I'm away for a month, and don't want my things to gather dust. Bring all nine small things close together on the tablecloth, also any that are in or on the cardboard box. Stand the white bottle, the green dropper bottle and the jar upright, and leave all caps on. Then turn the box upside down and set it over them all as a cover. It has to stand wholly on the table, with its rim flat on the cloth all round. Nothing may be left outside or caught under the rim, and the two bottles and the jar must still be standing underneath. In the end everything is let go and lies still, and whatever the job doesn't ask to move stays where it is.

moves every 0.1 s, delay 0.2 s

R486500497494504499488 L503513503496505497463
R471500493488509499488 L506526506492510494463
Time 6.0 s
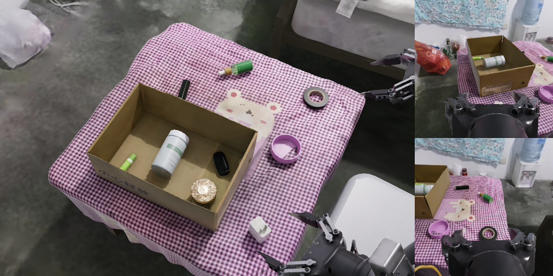C560 R581682389426558534540497591088e715609333 L525682309439556556568500574089e629610202

R460494491486511501491 L504530508490511493474
R461496491486510500500e466535502 L504529508491511493492
R461496492486510500500e464534508 L504524508493510495500
R462496491487509500500 L503522506493508495500
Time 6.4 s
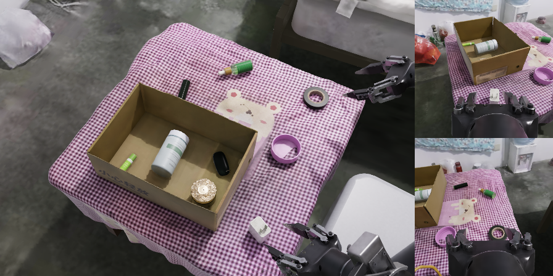C560 R569683387433567533554514583076e704620329 L528694311454569556578501563052e621614201

R462497490486510500500 L503519505494507496500e471508497
R463499491486510500500e462529529 L501514505495506497500e472505496
R462498492487509500500e461526534 L502509502497504498500
R463499492487509499500 L500502502
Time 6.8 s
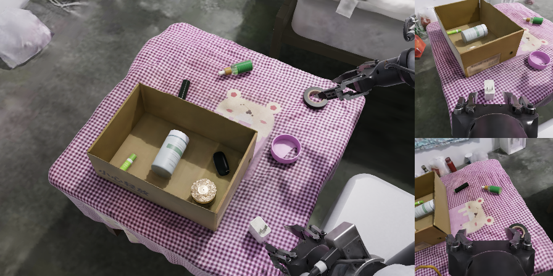C560 R554682384438574527566530569076e687633331 L530702313464577553584501555052e611618200

R462499492486510499500
R463499491486510499500e447516500
R464500492486510499500e452513511
R463500491486510499500 Le490497495
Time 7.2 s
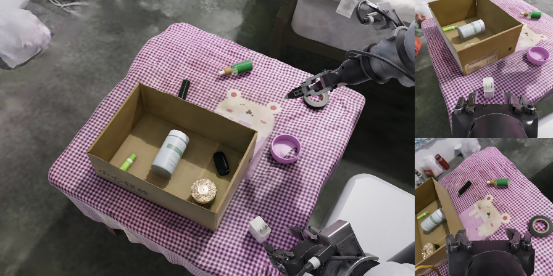C560 R540682381444580520576541551076e668641337 L530703313465577553584501554052e607618200

R463500492487509499500 Le489496494
R463500491486509499500e460505530
R465501492486510498500e461502532
R465501494487510498500
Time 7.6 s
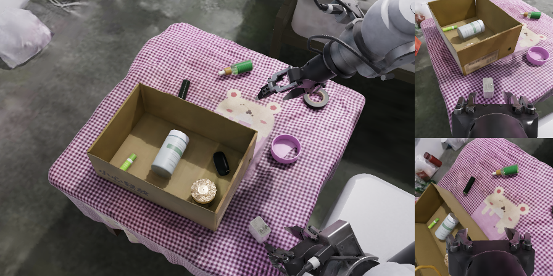C560 R523682377447584509583549525076e648644345 L530703313465577554585501553052e605617198

R465501492487509498500 Le491497496
R465501491486510498500e464494527 Le489496494
R465501492486510498500e466492528
R467503495487509498500
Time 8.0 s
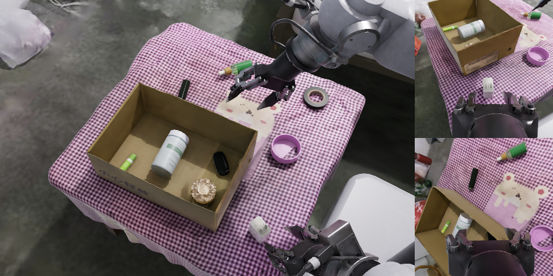C560 R508682374449586498586551501076e632643354 L530703313465577554585501553052e603616198

R469504494488509498500
R472503494489508498500e476490519
R479503496492506499500e483491519 Le489496495
R485505499494505499500 Le487495494
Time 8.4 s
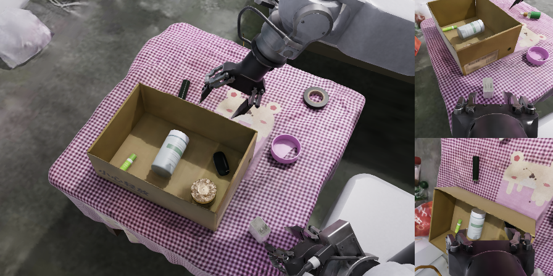C560 R497683371450586490586548483076e622640361 L530703313465577554585501553052e601616197

R489507498495504499500
R488504497495503499500e492494514
R491504498496503499500e494493520
R495503503 Le490496496
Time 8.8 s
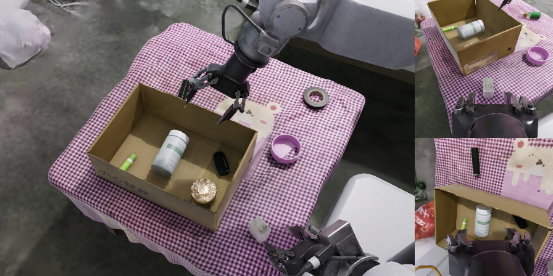C560 R491685370450585485585545473076e617638365 L530703313465577554585501553052e598615195

R497505499498501499500 Le487496495
R496506499497502500500e500495515
R496506500497502500500e501494520
R498508503499502499500
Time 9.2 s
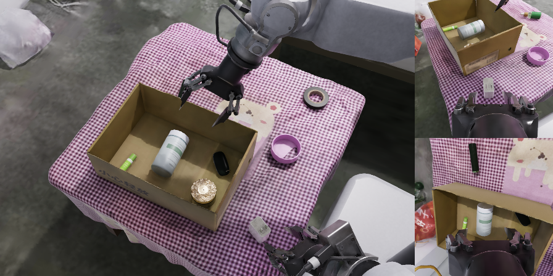C560 R489686369450585483584544469076e616636370 L530703313465577554585501553052e596614194

R498505500 Le490496497
R499502498e500496510 Le490496497
Re501496511
R500501504
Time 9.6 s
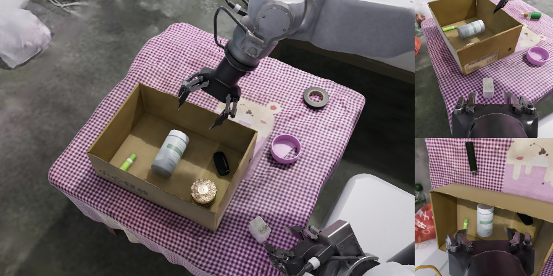C560 R489688369450585482584542467076e616635374 L530703313465577554585501553052e594613194

hold
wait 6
R493512496
R485525493499501500500
R490520492
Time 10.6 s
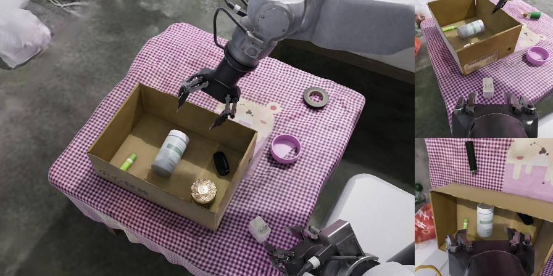C560 R487690371450585484584543467076e615634376 L530703313465577554585501553052e593613193

R491521494e490492509
R484525494e485489510
R492522499501501499500
R494519496
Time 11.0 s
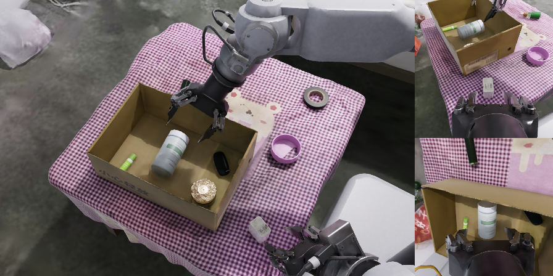C560 R481699368449584483583543466076e611632375 L530703313465577554585501553052e593613193

R490518494e487492502
R491518495e486491505
R494516501
R495513498
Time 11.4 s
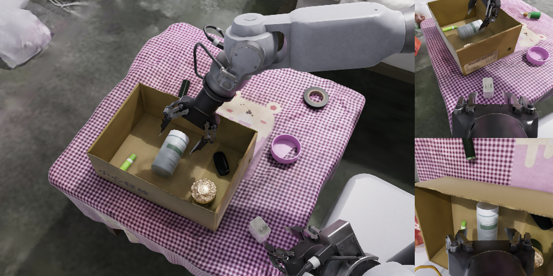C560 R478706366449585483583543465076e606629376 L530703313465577554585501553052e593613193

R495510495
R496508497e492493505
R498504497e494492509
R499505502
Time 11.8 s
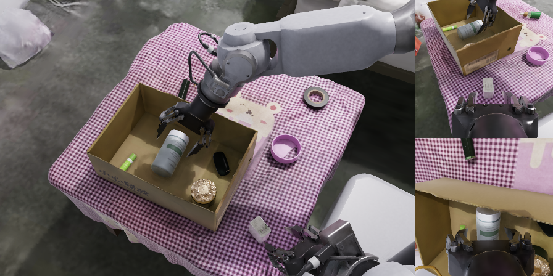C560 R475710364449584482583543465076e602627376 L530703313465577554585501553052e593613193

R497506501
R497507497
R496506496
R498504497e494493506
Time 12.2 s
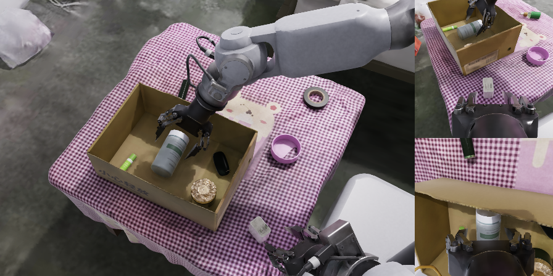C560 R475712365450585483583543465076e600625378 L530703313465577554585501553052e593613193

R499501498e496494508
R500500503
hold
hold
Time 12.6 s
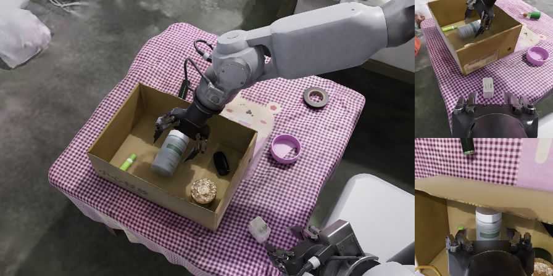C560 R474713365450585483584543465076e599624378 L530703313465577554585501553052e593613194

hold
R500500500500501500460 L494512508500496500500
R500500500500501500460 L488523515500493500500
R500500499500500500471 L493518512500495500500
R501500498500500500486 L494515509
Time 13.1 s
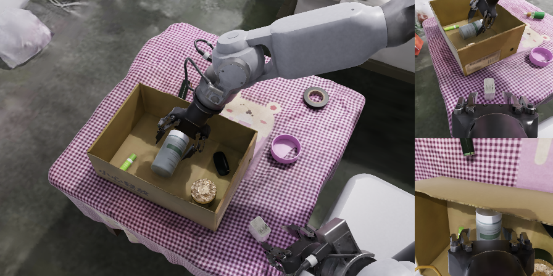C560 R474713365450585484583543465050e599624378 L528707316462577552582501558052e594617197

R501500498500500500486 L492517510500498500500e487511512
R500500498500500500486e498497504 L491516511e484510511
Re498496504 L493514509
R501494501 L496508505
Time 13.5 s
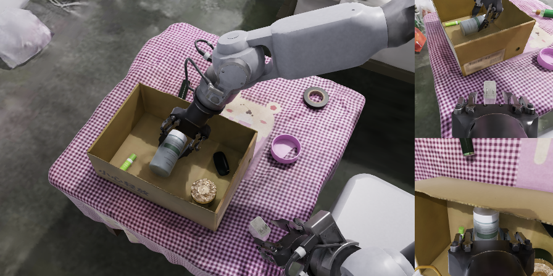C560 R474713365450585484583542464050e599624379 L525713320461577551580501560052e592623203

R501488503 L499503502
R499490501
R498490499 Le490498498
R499489500 Le488497497
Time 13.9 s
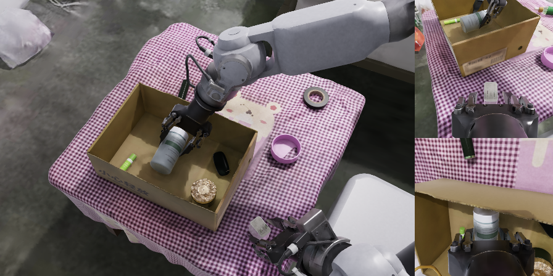C560 R475711366450585484583542465050e600623381 L523715321461577551580501560052e590624204

R499489501
R498489500
R498490500
R498490500
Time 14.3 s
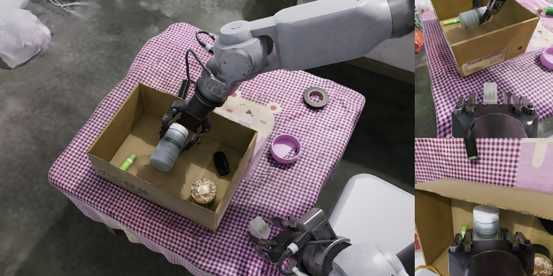C560 R475708366450585484583542465050e601623383 L524715322461577551580501560052e587623203

R499490501 Le490497498
R498493500 Le490497498
R498495500
R499497499
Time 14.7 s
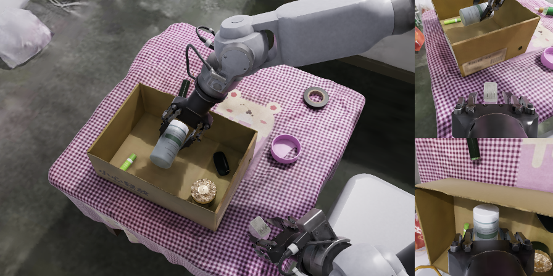C560 R475705367450585484583542465050e601623384 L523715321461577551580501560052e586623203

R499498499
R499498499
R499498499
R499498499
R499498499
R499498499
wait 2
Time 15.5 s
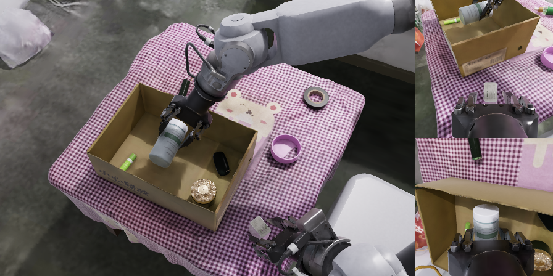C560 R475705367450585484583543465050e601622384 L523715321461577551580501560052e585622203

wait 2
R500485500507497500490 L500500500500500500460
R500471501513494500490 L500500500500500500460
R495472497510494502490 L500500500500500500472
R497472497511494502490 L501500500499500500486
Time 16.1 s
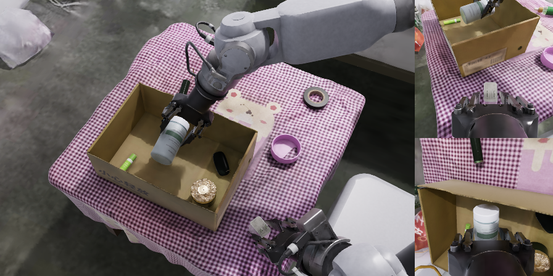C560 R475698367450586491585546473050e601621386 L523715322461577551580501560026e585622203

R502471501515494500490 L501500500499500500486e490497498
R497473497510495501490 L501500501500500500486e489496498
R497473499510494502490
R502470506514493501490e492481516
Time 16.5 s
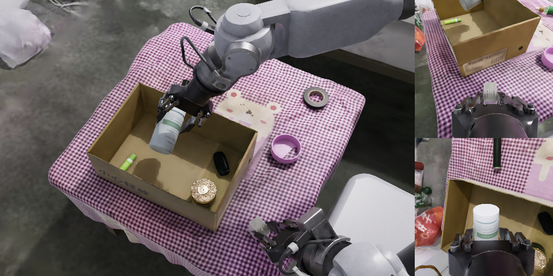C560 R474687367450587502586549487050e598616391 L524715321461577550580501560026e583622203

R499474502510495501490e492483513
R500478511511495501490 L500494501
R507480522515493500490 L500488503e491495496
R504483517511495501490 L500489503e489495497
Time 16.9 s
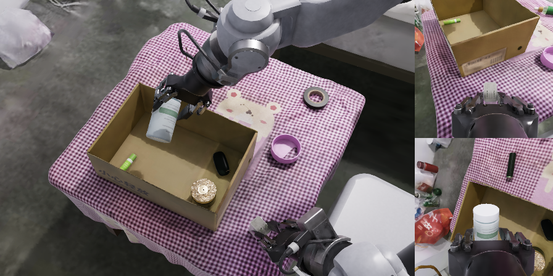C560 R475678369450586511586551500050e597611395 L524715321461577550580501560026e582621202

R504492518510495501490 L500484505
R509499528514494500490 L501477507
R507500525511496500490 L499480507
R506502521511495501490 L499491503
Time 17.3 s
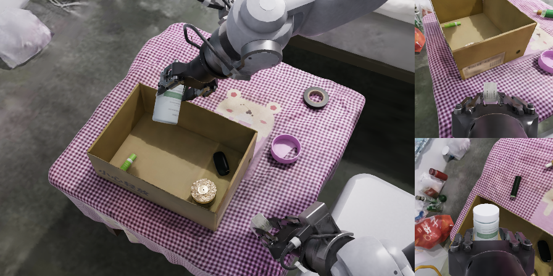C560 R478673379448582523585550516050e598607400 L524709323461577550580501560026e579620201

R507504528514493501490 L500498499e488494497
R508505524510495500490 Le485494497
R506503523511495500490e510501507 L500498502
R506503529515493501490e512502508 L500498503
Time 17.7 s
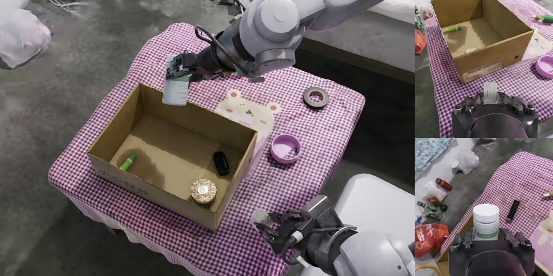C560 R481675388445578531583547529050e602605405 L524707323460577550580502560026e577619200

R510508522510496499490 L500498502
R510508522510496499490 L500498501e490496499
R507504528514493501490 L500498501e488495499
R508505525510495500490 L499498502
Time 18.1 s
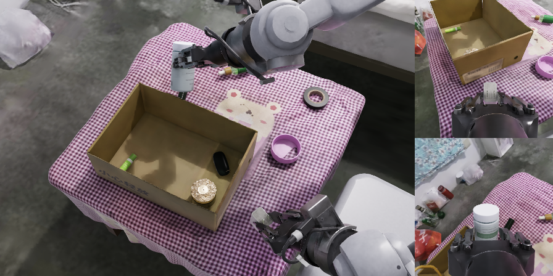C560 R483676399441570541579540546050e606605409 L524707323461577550580501561026e574618200

R508505523510496500490 L500498503
R506503527514493501490 L500498502
R508506524511496500490 L501499501
R508508524511496500490e511505502 L501499501e490496499
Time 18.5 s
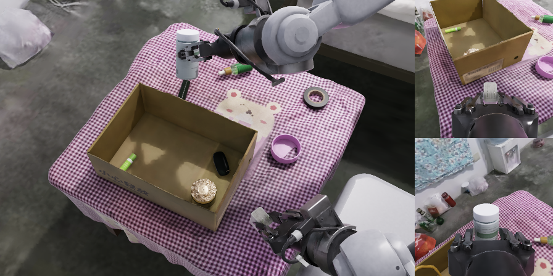C560 R487677410437562548575532557050e610604412 L524707323461577550580502560026e571616200

R507510528514494500490e514507502 Le488495499
R511514525510497499490 L499498502
R508519520511496499490 L500498502
R505524519514493500490 L500498501
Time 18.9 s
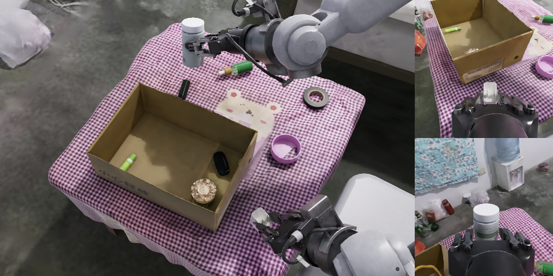C560 R489681419434553553571522567050e614606413 L524707323461577550580501560026e569616200

R508524515510496499490
R505525509511496499490
R499527504513494501490 Le491496500
R505529504510496499490 Le490496500
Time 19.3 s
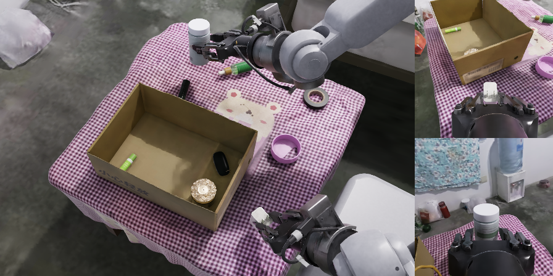C560 R489687423429544556566512574050e615609411 L524707323461577550580501560026e569615200

R505523506509497499490e501517485
R499517502508497500490e500517483
R503521500506498499490
R501515502504499500490
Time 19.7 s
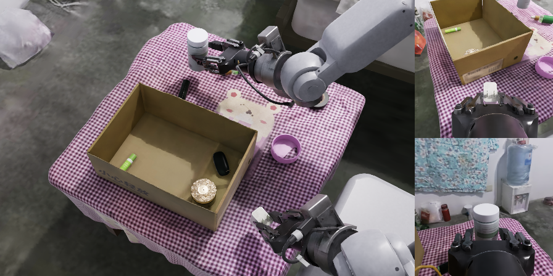C560 R491698423426537557562502579050e613614405 L524707323461577550580501560026e567615200

R501512503
R501511501 Le493497500
R501509500 Le492496500
R501509499
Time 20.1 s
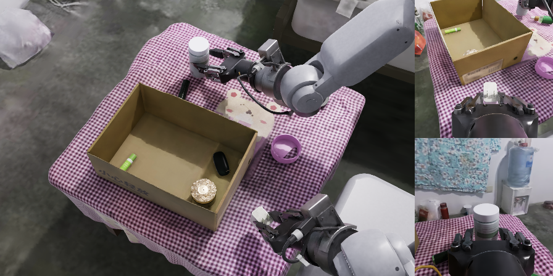C560 R491702424426535557561499579050e612618400 L524707323461577550580501560026e566614200

R500508500e504509492
R500508500e505510491
R502507501
R501503500
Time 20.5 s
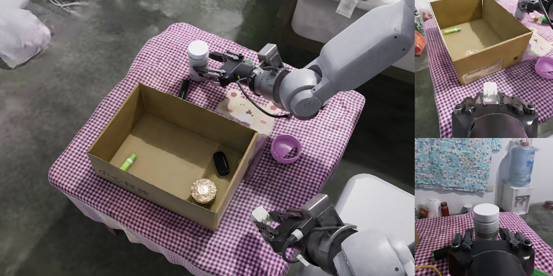C560 R491705424426535557561499579050e612620398 L524706323461577550580501560026e565614200

R501503499
R501503499
R501503499
R502503499
R502503499
R502503499
R502503499
R502503499
R502503499
R501503499
R501503500
R501502500
R502502499
